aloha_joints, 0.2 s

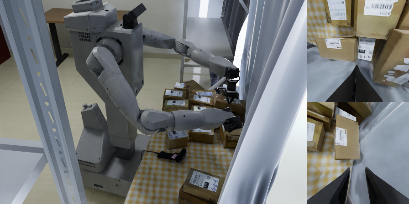R joints -55 -30 66 66 1 2 47, 759 -45 220, 32 62 -72, 85 15 50, 37. L joints 62 39 -71 -69 -30 -50 65, 712 207 226, 5 -22 -97, -19 96 -22, 0. Torso joints -446. Base. Camera 616 -1334 1225, -23 79 -56, 96 28 0
[1.086, 0.686, -1.241, -1.202, -0.519, -0.881, 1.131, 0.00, -0.958, -0.529, 1.143, 1.147, 0.018, 0.029, 0.816, 0.41, -0.446, 0.000, 0.000, 0.000]

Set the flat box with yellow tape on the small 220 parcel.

[1.074, 0.646, -1.241, -1.131, -0.589, -0.902, 1.063, 0.00, -0.960, -0.493, 1.152, 1.059, 0.027, 0.091, 0.798, 0.41, -0.446, 0.000, 0.000, 0.000]
